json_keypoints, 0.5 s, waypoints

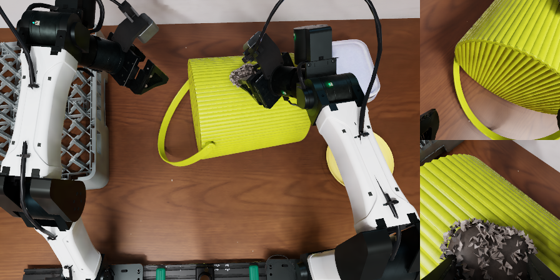R 419 -110 260, 48 56 -67, 73 -68 -4, 44. L 431 99 286, 19 -63 -75, -76 -58 29, 90. Camera 66 -15 885, 32 -1 -95, -3 -100 0
{"right": {"points": [360.3, -177.4, 340.1, 395.2, -88.5, 260.7, 441.8, -131.7, 258.3]}, "left": {"points": [408.8, 174.2, 376.5, 389.3, 67.0, 301.9, 473.6, 130.4, 270.1]}}

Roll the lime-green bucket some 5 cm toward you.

{"right": {"points": [356.3, -115.3, 343.8, 384.1, -26.2, 263.3, 429.0, -61.0, 260.3]}, "left": {"points": [409.1, 166.4, 375.1, 389.7, 59.1, 300.5, 474.2, 122.9, 268.6]}}
